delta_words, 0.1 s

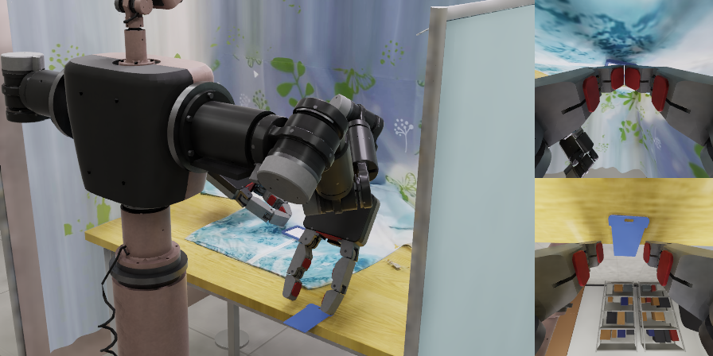R 88 718 1262, -36 80 -47, 79 -1 -62, 81. L 59 720 1717, 76 50 -41, 47 0 88, 3. Camera 752, 0 33 95, 100 0 0

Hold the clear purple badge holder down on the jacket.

R left 4 near 6 tipaway 0 close 1 L right 2 down 1 near 1 tipaway 0 close 1
